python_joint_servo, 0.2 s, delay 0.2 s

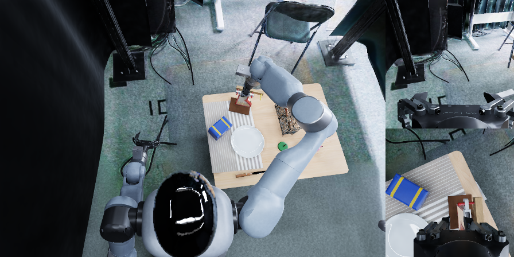R joints 54 57 -117 70 63 -27 -47, 597 -303 252, 10 5 -99, 93 -35 7, 25. L joints 88 -81 -31 -116 -6 30 6, 431 211 118, 82 -12 -56, -15 -99 -1, 103. Camera 33 -9 1393, 31 -2 -95, -2 -100 1
right.servo_j([0.942, 0.990, -2.039, 1.218, 1.092, -0.475, -0.825])
right.gripper.move(0.025)
left.servo_j([1.535, -1.407, -0.545, -2.024, -0.098, 0.526, 0.097])
left.gripper.move(0.103)

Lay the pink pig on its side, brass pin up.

right.servo_j([0.901, 1.085, -2.107, 1.002, 1.076, -0.347, -0.986])
